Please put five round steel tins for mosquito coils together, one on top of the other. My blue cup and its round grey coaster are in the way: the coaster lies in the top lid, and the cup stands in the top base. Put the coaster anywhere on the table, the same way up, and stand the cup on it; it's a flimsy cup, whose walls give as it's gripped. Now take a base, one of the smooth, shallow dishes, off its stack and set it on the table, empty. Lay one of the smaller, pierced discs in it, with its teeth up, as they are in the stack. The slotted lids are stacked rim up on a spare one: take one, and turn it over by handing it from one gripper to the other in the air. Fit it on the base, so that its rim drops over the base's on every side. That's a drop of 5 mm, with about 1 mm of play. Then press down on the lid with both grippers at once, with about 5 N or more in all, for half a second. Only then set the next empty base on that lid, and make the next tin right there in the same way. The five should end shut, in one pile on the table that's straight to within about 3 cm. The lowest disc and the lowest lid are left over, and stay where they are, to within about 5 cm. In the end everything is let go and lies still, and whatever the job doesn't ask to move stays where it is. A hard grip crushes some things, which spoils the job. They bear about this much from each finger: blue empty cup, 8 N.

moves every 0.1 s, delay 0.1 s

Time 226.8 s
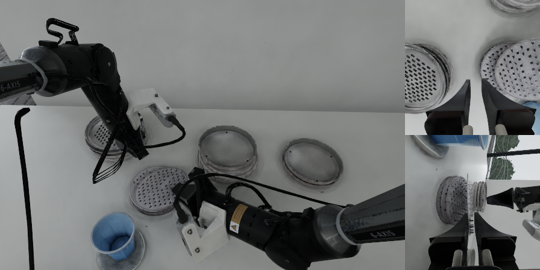C545 R488606311424533556473406519010 L461603336512599511562502422016

R504488499 L469497517500477499500
R509483505498502498490 L468499518500477499500
R513482509497503498490 L468501519501476499500
R522487517496506497490 L469501519501477499500
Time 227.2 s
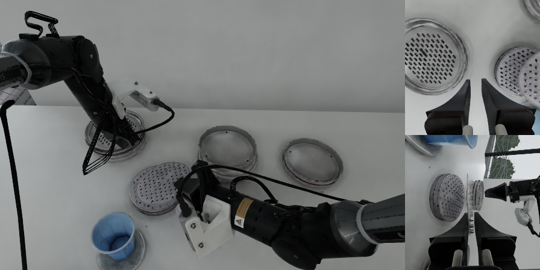C545 R491599313425533558473406519010 L452602341509599514580502440016

R528492523495508496490 L469500520502477499500
R523499518495507496490 L477499517502484500500
R524502519495508496490 L477499518503484500500
R527501522495509497490 L475499519503483500500
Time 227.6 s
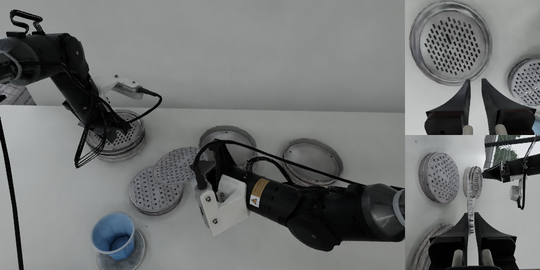C545 R500595320432537563472407524010 L444603345506598517592502460016

R522502519495507497490 L479499517503486499500
R524501521495508497490 L475498518504484499500
R526500523495509497490 L473497519504482499500
R520499520496508498490 L477497517504485500500
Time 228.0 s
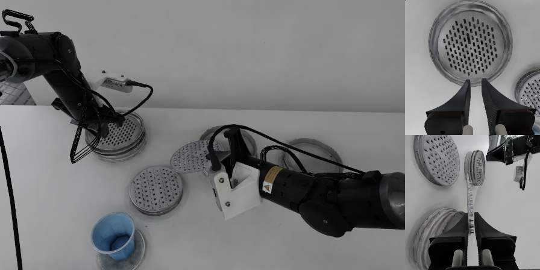C545 R508594326438540567472409529010 L438604349504598518597501474016

R521498520495508498490 L476497517504485500500
R521499520495508498490 L476497517504486500500
R522499520495508498490 L476496518505486500500
R514501514496506499490 L482496514504490500500
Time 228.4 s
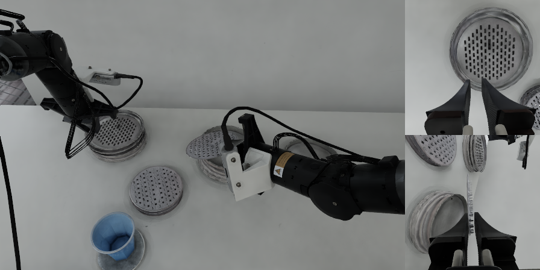C545 R515593332445543572473410534010 L432604352501598520600501490016

R511501511497505499490 L484495513504491500500
R510501510497504499490 L485495512504492501500
R511501511497504499490 L485495512504493501500
R510501511497504499490 L486495511504493501500
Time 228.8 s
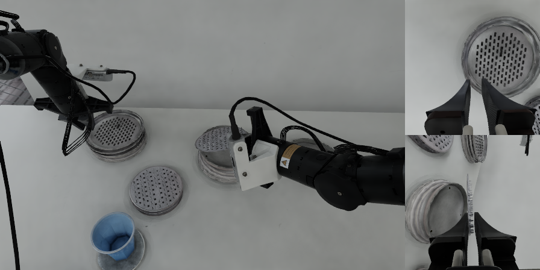C545 R519592335449545574474411536010 L428604355500598522600500500016

R507502509497504500490 L487494511504494501500
R506502508497503500490 L487494510504495501500
R506501507497503500490 L488494510504495501500
R507501507497503499490 L488494510504495501500
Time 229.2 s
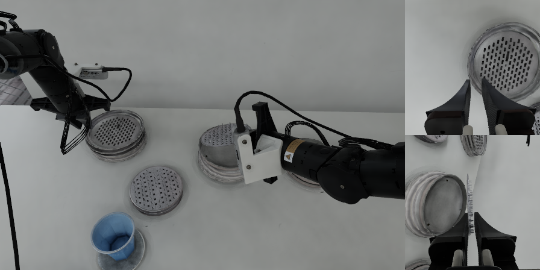C545 R521592337451545575475411537010 L427605356499598522600500505016

R505502506497503499490 L489494510504496501500
R503502505497502499490 L490494509504498501500
R501503503 L492494508504499501500
R500503502 L493493507504499501500
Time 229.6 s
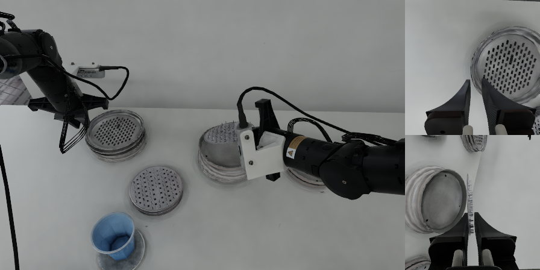C545 R523591338452546575474411538010 L425605356498597523600500508016

R500503502 L494493507504499501500
R500503502 L494493506504499501500
R500503502 L495494505503500501500
R500503501 L496495504
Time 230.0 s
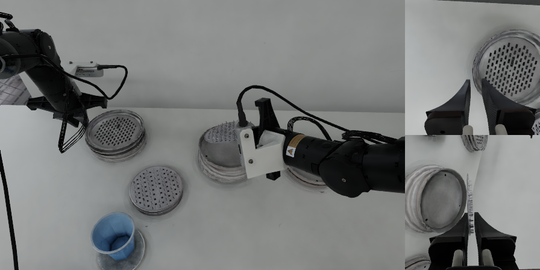C545 R523591339453547575474412539010 L424604357498597524600500509016

R500503500 L498496502
R500503500 L499498501
R500503500
R500502500
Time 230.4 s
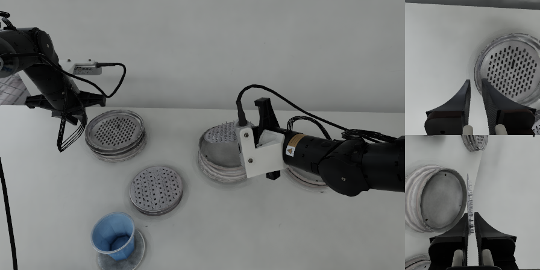C545 R523592339453547574474412540010 L424604358498597525600500509016

hold
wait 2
R501505500 L501507504
R502510500 L501514507
R502512500 L501519508
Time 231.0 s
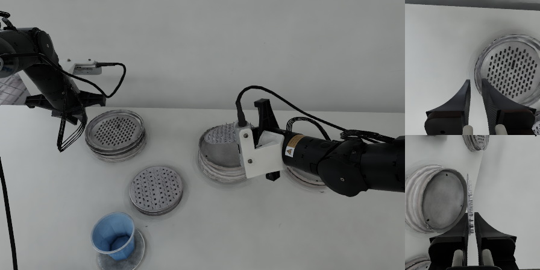C545 R523593339453548574474413541010 L424604359497596526600500509016

R502510500 L501520507
R501509500 L501518504
R500508500 L502515502
R500508500 L502514501
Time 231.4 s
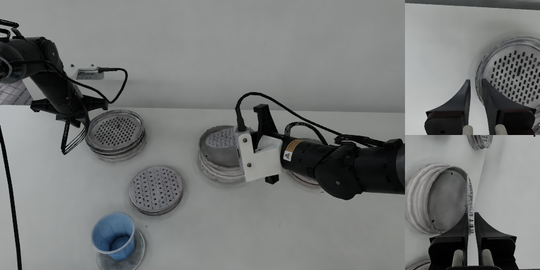C545 R523596339453549574474413541010 L423609361497596527600500509016

R500506499 L502514499
R499505501 L502512498
R498504503 L502509497
R497503505 L503507497
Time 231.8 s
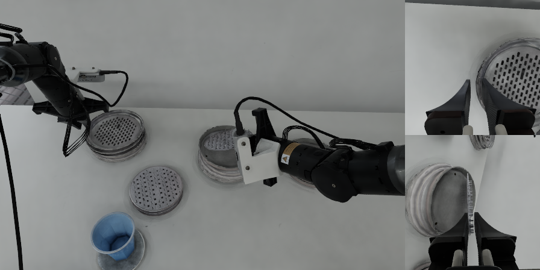C545 R523599340453548574475412541010 L423611361497596527600500509016

R498501504 L503506497
L503506498
L503506498
L502505498
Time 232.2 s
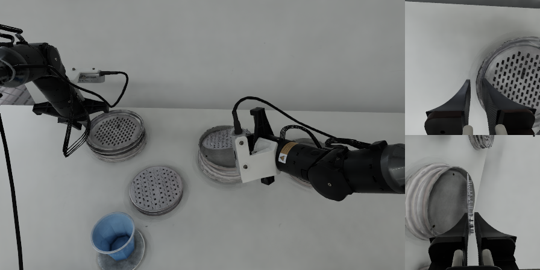C545 R522599341453548574475412541010 L423611361497596527600500509016

L502504498
L501502499
hold
hold
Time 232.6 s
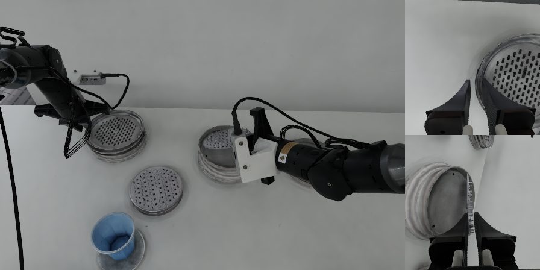C545 R522599341453548574474412540010 L424612361497597526600500509016

hold
R500501499500500501540 L500500500500500500484
R500501499500500501540 L500500500500500500484
R500500499500500501540
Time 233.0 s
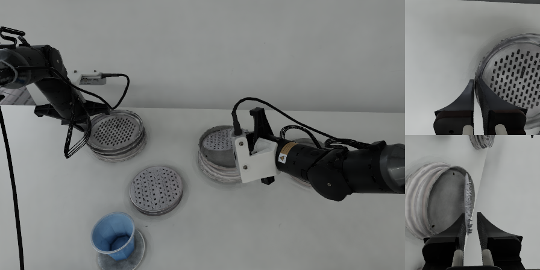C545 R522599341453548574474412540038 L424612361497597526600500509001

R500499499500500501537
R500499500500500501523
R500499500500500500510
hold
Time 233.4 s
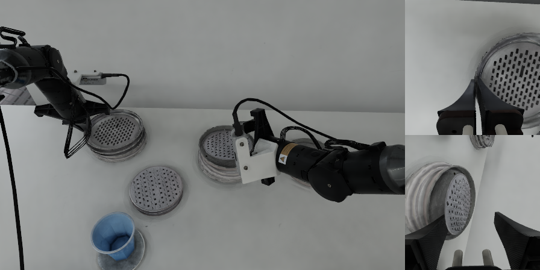C545 R522599341453548574475412540075 L424612361497597526600500509001

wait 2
R498499501498500498500
R497499502496500497500
R497499503493499495500 L500493500
R496498504492499495500 L500486500
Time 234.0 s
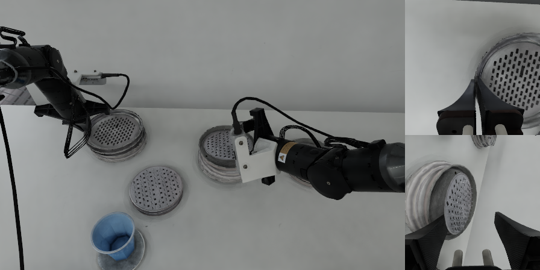C545 R522600341455551573473414544075 L424612361497597526600500509001

R496497503493499495500 L513480498501502499500
R497497503493500495500 L526474497502504497500
R498498502494500496500 L535471497502505496500
R506497490496500497500 L542474496503506495500
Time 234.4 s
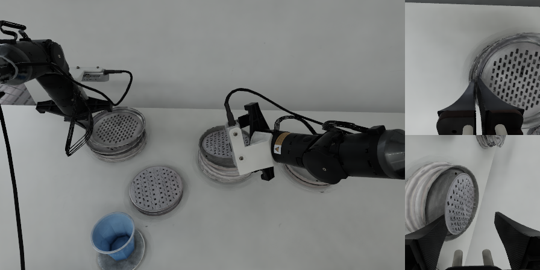C545 R521600343457559568469419550075 L429607360499596527600499505001

R514497477498500498500 L545479495503506494500
R520497468 L546482495503507494500
R516500475 L533488496502505495500
R510495484503500502500 L533489496502505495500
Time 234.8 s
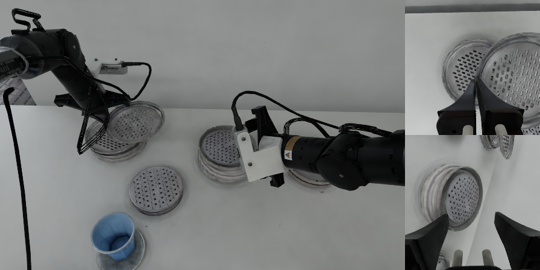C545 R526598334457560568468420550075 L444603359507596529600494497001

R507490490508500505500 L536488496502506494500
R507486491511501506500 L542486496503507494500
R505489495508501504500 L534488497503506495500
R505489495508501505500 L535487497503506494500
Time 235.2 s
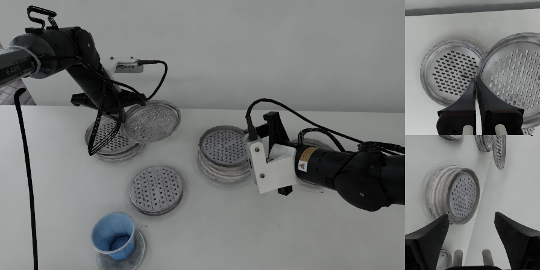C545 R528594331454550573473414543075 L455601358513595529599489490001

R504488493509500506500 L537487497503507494500
R504486491511500507500 L543485497504508493500
R503489494508500505500 L534486498504506494500
R504488494509501506500 L536485499504506494500
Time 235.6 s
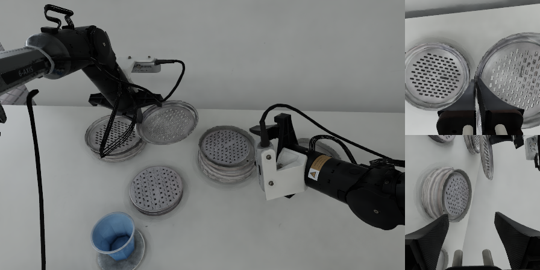C545 R529590329451541577479409535075 L465599356519594528597485483001

R504487493510501506500 L539483500505506493500
R504485491512501507500 L544482500505507492500
R502488494509500505500 L535483501505506493500
R501487493510500505500 L536482501505506493500
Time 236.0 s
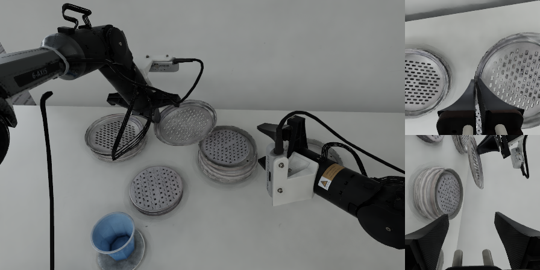C545 R531586327449529581486404525075 L476597355526592529595481476001

R502486491511500506500 L539482501505506492500
R503484489512500507500 L544480501506507491500
R502488493509500505500 L536484501505505493500
R500493497498502515500 L537485500504505492500
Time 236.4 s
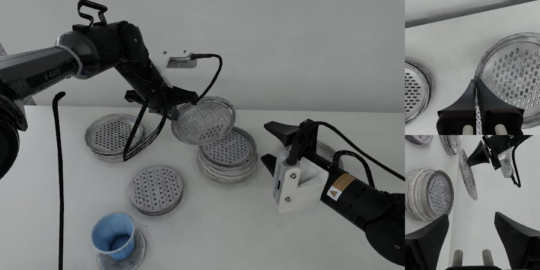C545 R532582324448517583492401515075 L487594354533590530592477468001

R499498500487504525500 L540485501504506492500
R498500500480504533500 L543484501504506491500
R499502500483503527500 L537485501504505492500
R499502500478504535500 L523488502503503494500
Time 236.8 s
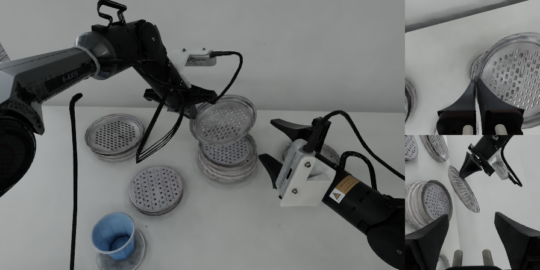C545 R532581324448515584520407529075 L497592353539587529588473462001

R498502500472505545500 L512490503503501495500
R498502500465506555500 L507491504502500496500
R498501500463507559500 L506490504502499496500
R498502500462507560500 L505491504502499496500
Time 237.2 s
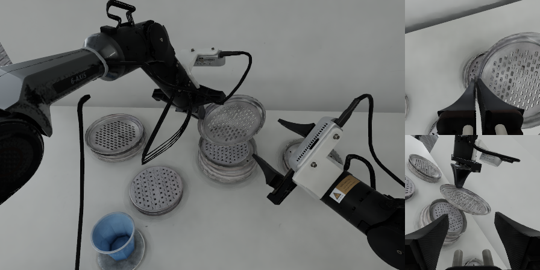C545 R532581324448515584565444551075 L499592352540587529587472460001

R498501500462507561500 L505491504502499496500
R498500500462507561500 L504492504502499497500
R498500500463507561500 L503493503
R498500500463507560500 L502495501
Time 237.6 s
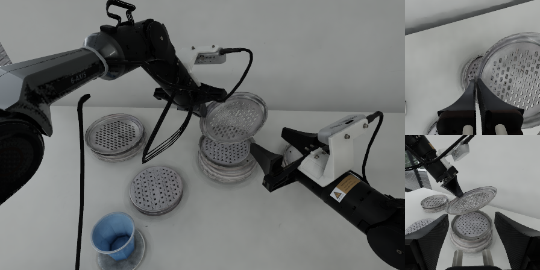C545 R532581324448515584585520549075 L501590353542585530587471461001

R498501500463507560500 L501497500
R498502500463507560500 L500498500
R498501500463507560500
R493502507475504540500
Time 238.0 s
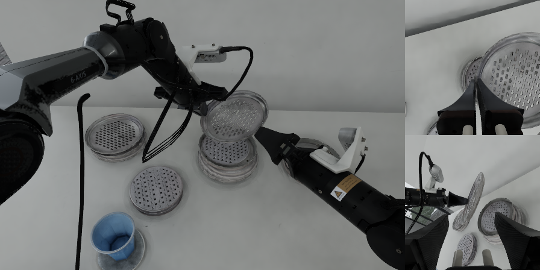C545 R532580324448514584551584517075 L501590353543585530587470461001

R489504513487501520500
R486504517496500506500
R488504513
R489505511
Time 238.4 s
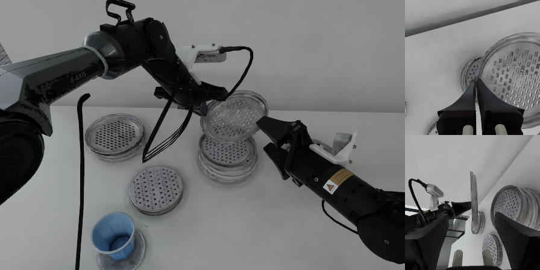C545 R530581328448514585534594506075 L501590353543585530587470461001

R490505510
R490504510
R491504509
R491504509
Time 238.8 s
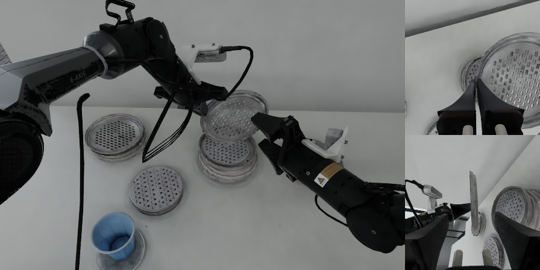C545 R528581331448514585534594506075 L501590353543585530587470460001

R491505509
R492504509
R493504506
R495504504
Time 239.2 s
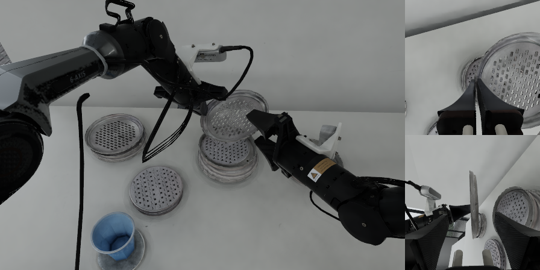C545 R527581333448513585534594506075 L501590353543585530587470461001

R495504502
R496503501
R496503501
R496503501
R497502501
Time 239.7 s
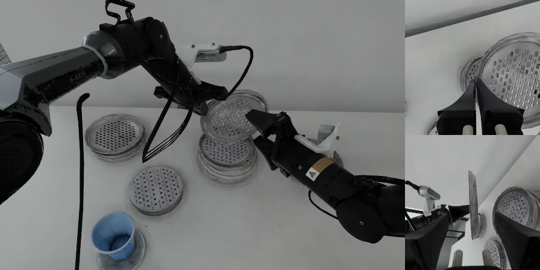C545 R526582333448514584535594506075 L501590353543585530587470461001

R498502501
R499501500
hold
hold
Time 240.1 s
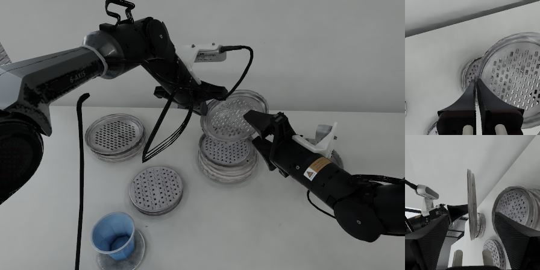C545 R526583333448514584535593506075 L501590353543585530587470461001

hold
hold
R501500500501500500460
R501501499501500500460
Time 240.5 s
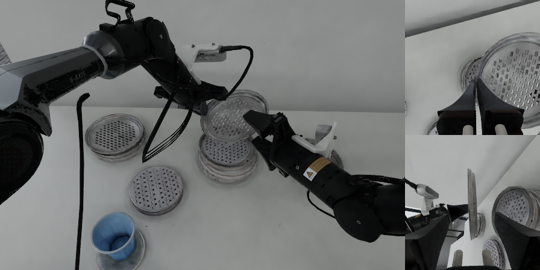C545 R526583333448515584535593506062 L501590353543585530587470461001

R501501499501500500460
R501500499501499500460
R501500499501500500470
R501499498501500500488
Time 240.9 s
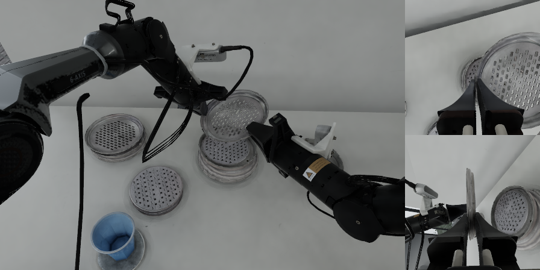C545 R526583333448515584536593506012 L501590353543585530587470461001

R500499498501499500489
R501500499501499500489
hold
hold
hold
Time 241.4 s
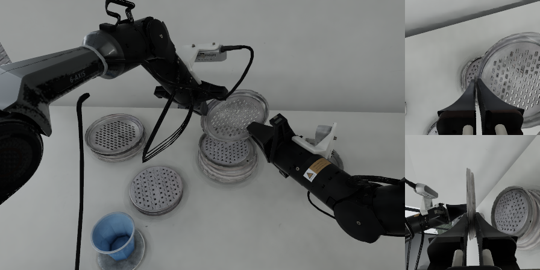C545 R526583333448514584536593507012 L501590353543585530587470461001

hold
hold
L499501500500500500516
L499501500500500500516
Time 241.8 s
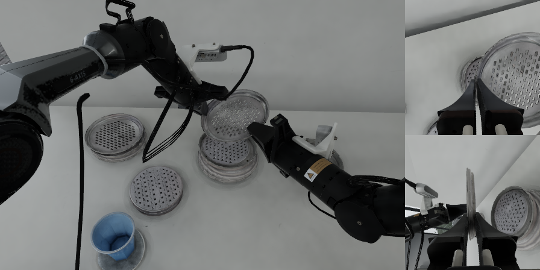C545 R526583333447514584536593507012 L501590353543585530587470461010

L499501500500500500511
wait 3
L498495499
L495490498
L481490503
